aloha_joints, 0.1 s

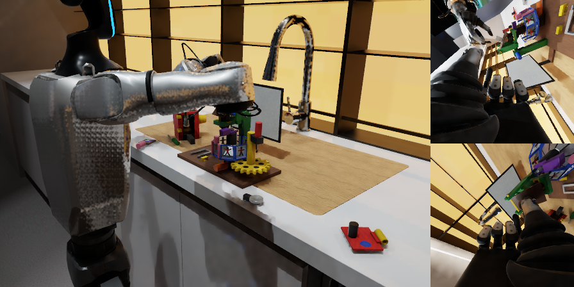R joints -86 -61 82 -42 -52 45 33, 336 -13 211, 69 0 -73, -52 -70 -49, 23, tips -6 -77 141, -4 -115 142, 3 -82 91, 19 -84 92, 32 -91 85. L joints -38 60 -28 35 -62 -32 -53, 337 160 206, -25 -96 8, 95 -23 23, 35, tips -4 78 139, -3 127 141, 6 89 85, 19 95 84, 32 100 78. Camera -221 -670 378, 60 73 -33, 77 -64 0
[-0.670, 1.054, -0.494, 0.612, -1.082, -0.552, -0.922, 0.43, -0.004, 0.078, 0.139, -0.003, 0.127, 0.141, 0.006, 0.089, 0.085, 0.019, 0.095, 0.084, 0.032, 0.100, 0.078, -1.507, -1.072, 1.428, -0.727, -0.905, 0.793, 0.581, 0.29, -0.006, -0.077, 0.141, -0.004, -0.115, 0.142, 0.003, -0.082, 0.091, 0.019, -0.084, 0.092, 0.032, -0.091, 0.085]

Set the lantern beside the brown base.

[-0.541, 1.173, -0.475, 0.462, -1.055, -0.525, -0.686, 0.39, -0.004, 0.078, 0.139, -0.003, 0.127, 0.141, 0.006, 0.089, 0.085, 0.019, 0.095, 0.084, 0.032, 0.100, 0.078, -1.507, -1.072, 1.428, -0.727, -0.905, 0.793, 0.581, 0.35, -0.005, -0.077, 0.141, -0.004, -0.114, 0.142, 0.003, -0.082, 0.091, 0.019, -0.084, 0.092, 0.032, -0.091, 0.085]
